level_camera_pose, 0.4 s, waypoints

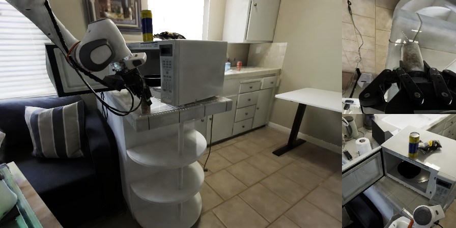R -112 217 714, 34 89 31, -67 0 75, 44. Camera 271, 0 36 93, 100 1 0
R472554429534589531433500575044

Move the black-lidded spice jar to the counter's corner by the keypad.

R473554429535588531433500574004
